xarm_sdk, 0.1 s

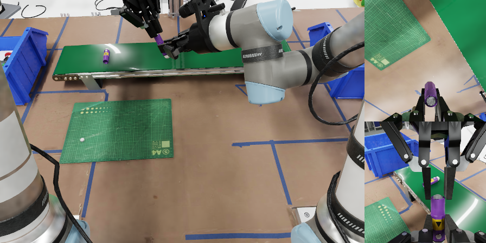R 494 38 204, 49 71 -50, 82 -57 0, 18. L 508 60 239, -29 -41 -86, 82 -57 0, 19. Camera -131 18 631, 65 -2 -76, -5 -100 -1
right.set_servo_cartesian([493.5, 38.0, 203.6, 179.7, -60.2, 55.7])
right.set_gripper_position(169)
left.set_servo_cartesian([508.4, 60.5, 238.8, -179.9, 30.2, 55.4])
left.set_gripper_position(181)

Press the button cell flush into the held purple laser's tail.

right.set_servo_cartesian([493.5, 38.0, 203.6, 179.7, -60.1, 55.7])
right.set_gripper_position(0)
left.set_servo_cartesian([513.0, 66.4, 244.9, -179.7, 29.9, 55.5])
left.set_gripper_position(166)
